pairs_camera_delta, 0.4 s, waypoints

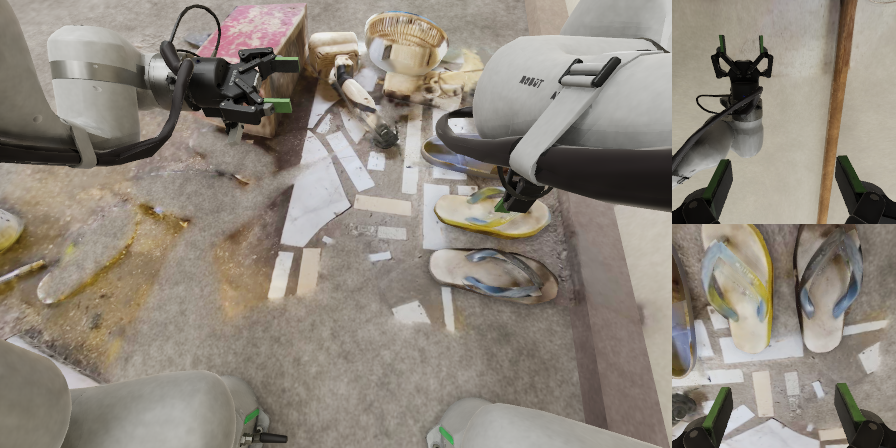R 280 -63 557, 5 43 90, -19 89 -42, 90. L -63 -222 523, 100 5 -8, 8 -88 47, 91. Camera 700, -4 -44 -90

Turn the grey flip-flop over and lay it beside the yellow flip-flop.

R: position x=-4 y=+1 z=-5 rotation rx=-0.4 ry=-1.4 rz=-1.2 grip=+1 | L: position x=+0 y=+0 z=+0 rotation rx=+0.0 ry=-0.2 rz=+0.2
